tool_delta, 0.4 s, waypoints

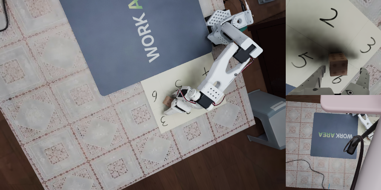R 226 589 -104, -10 99 -11, -52 -15 -84, 55. Camera 622, 22 97 -14, 98 -22 0

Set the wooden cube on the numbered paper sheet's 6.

R500502512509500498497
